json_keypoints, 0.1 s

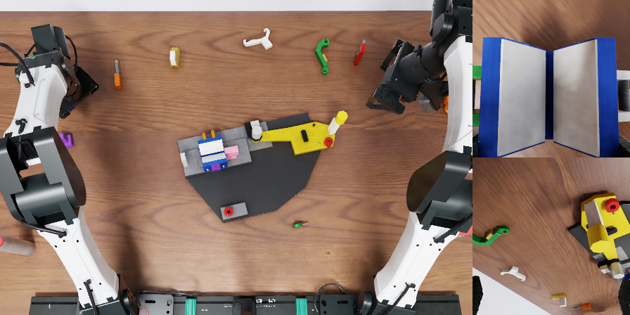R 448 -274 182, 16 32 -93, -90 43 -1, 94. L 480 409 58, 25 22 -94, 72 -69 3, 64. Camera 41 24 908, 32 0 -95, 0 -100 0
{"right": {"points": [428.3, -313.3, 293.7, 499.0, -298.9, 182.2, 396.1, -249.8, 181.6]}, "left": {"points": [449.5, 382.8, 170.9, 509.8, 380.3, 59.0, 449.3, 438.6, 56.6]}}

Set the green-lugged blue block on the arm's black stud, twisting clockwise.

{"right": {"points": [421.5, -342.1, 290.9, 492.5, -332.7, 178.7, 392.3, -276.3, 179.0]}, "left": {"points": [444.7, 348.3, 214.3, 498.2, 356.4, 105.0, 468.1, 387.5, 101.2]}}
